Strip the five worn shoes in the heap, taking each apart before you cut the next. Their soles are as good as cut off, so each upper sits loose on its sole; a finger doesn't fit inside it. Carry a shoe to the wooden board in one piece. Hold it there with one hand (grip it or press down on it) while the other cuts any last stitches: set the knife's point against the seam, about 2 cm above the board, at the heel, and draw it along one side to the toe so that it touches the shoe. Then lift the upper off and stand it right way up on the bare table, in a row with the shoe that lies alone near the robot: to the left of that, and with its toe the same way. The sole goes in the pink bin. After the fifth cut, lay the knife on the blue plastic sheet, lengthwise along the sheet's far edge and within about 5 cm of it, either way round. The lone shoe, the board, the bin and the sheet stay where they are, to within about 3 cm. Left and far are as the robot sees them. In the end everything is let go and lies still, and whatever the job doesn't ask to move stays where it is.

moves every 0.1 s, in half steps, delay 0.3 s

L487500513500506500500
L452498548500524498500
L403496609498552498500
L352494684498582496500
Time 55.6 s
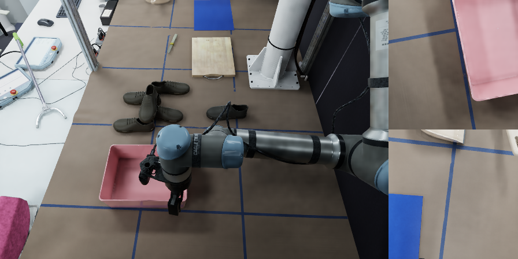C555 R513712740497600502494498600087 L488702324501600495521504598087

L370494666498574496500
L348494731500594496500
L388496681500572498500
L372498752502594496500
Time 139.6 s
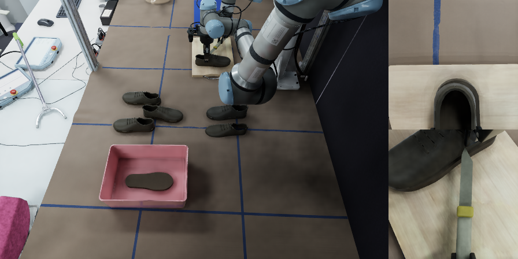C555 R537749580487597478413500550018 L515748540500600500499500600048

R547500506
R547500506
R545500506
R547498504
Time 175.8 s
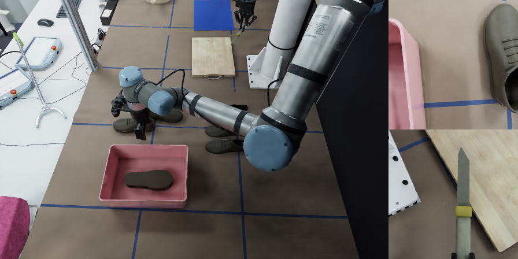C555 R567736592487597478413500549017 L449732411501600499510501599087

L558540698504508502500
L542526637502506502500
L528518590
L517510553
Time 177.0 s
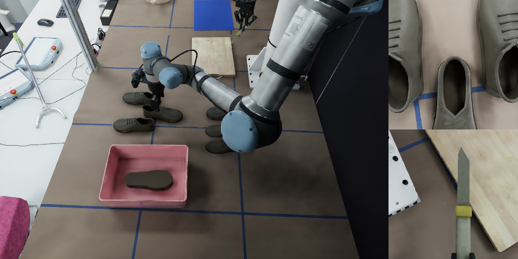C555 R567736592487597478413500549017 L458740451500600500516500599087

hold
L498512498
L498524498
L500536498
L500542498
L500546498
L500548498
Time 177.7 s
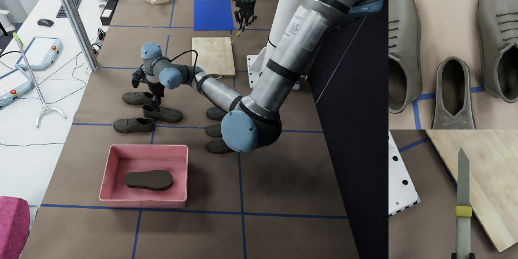C555 R567736592487597478413500549017 L458741451500600500516500599087

L500550498
L500550498
L500540498
L500540498
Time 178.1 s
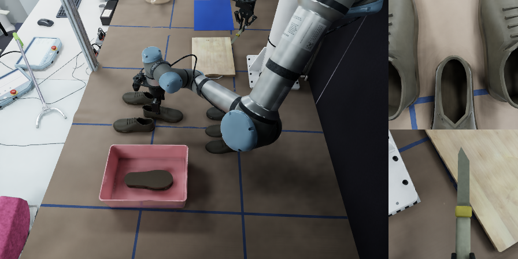C555 R567736592487597478413500549017 L458746451500600500516500599087

L500540498
L500544498
L502548500
L502538500
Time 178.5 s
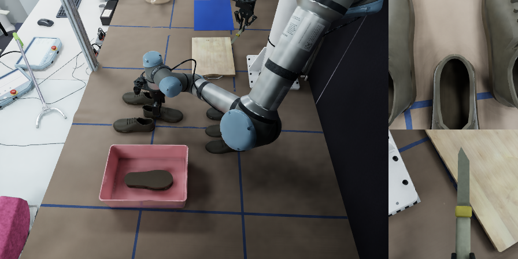C555 R567736592487597478413500549017 L458751451500600500516500599087

L502534500
L500528498
L500522498
L500518498
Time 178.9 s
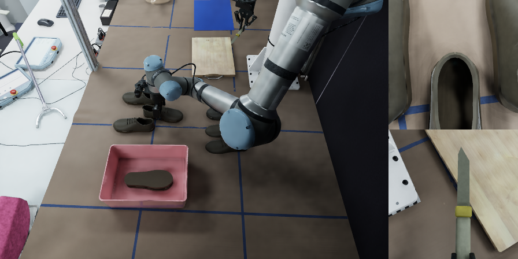C555 R567736592487597478413500549017 L458756451500600500516500599087

L500514498
L500510498
L500506498500502498460
L500504498500502498460
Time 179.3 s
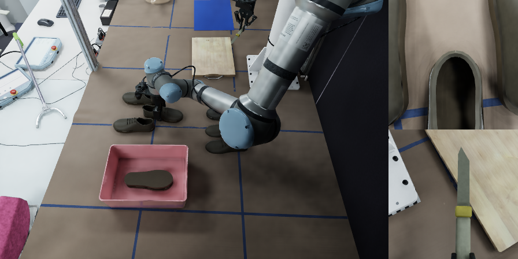C555 R567736592487597478413500549017 L458759451500600500516500599087

L500504500500502498460
hold
L500500498500500500460
L500500500500500500460
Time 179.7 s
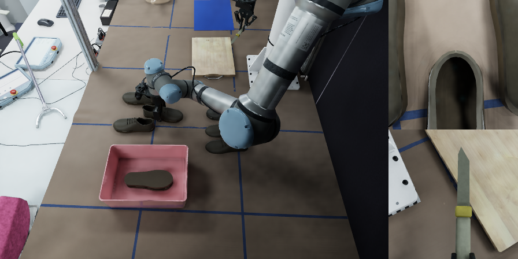C555 R567736592487597478413500549017 L458759451500600500517500599077

L505482493500500500460
L505470493500498500460
L503460494
L501452494
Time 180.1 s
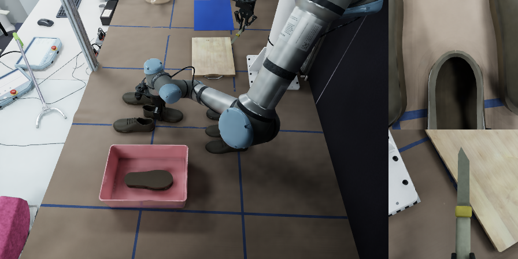C555 R567736592487597478413500549017 L458759451500600500517500598068

L499448494
L500448496
L498450496
L498450496
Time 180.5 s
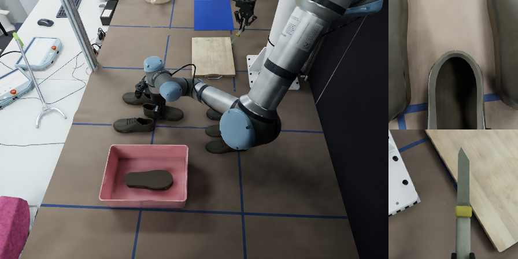C555 R567736592487597478413500549017 L459755450501600500517500599068

L498450496
L500450496
L500448496
L500448498
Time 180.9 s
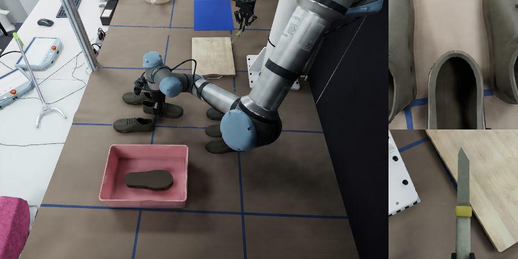C555 R567736592487597478413500549017 L459749450501600500517500599068

L500446498
L498450498
L498450496
L498450496
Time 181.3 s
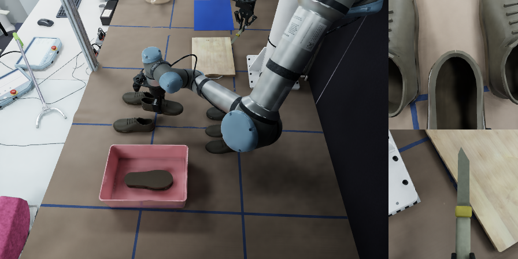C555 R567736592487597478413500549017 L459743450501600500517500599068

L500450496
L500448496
L500448496
L500446496
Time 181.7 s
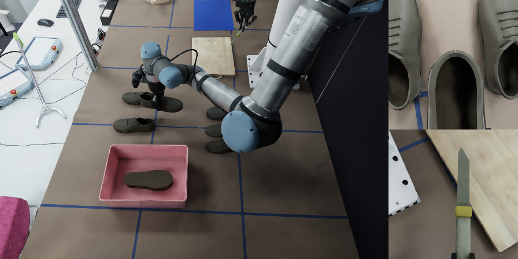C555 R567736592487597478413500549017 L459738450501600500517500599068

L500450498
L500462498
L500474498
L498484498
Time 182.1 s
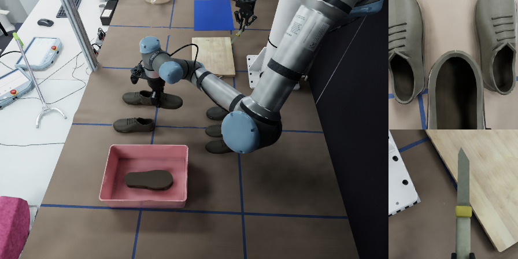C555 R567736592487597478413500549017 L459732450501600500517500599068

L498490498
L498494498
hold
hold
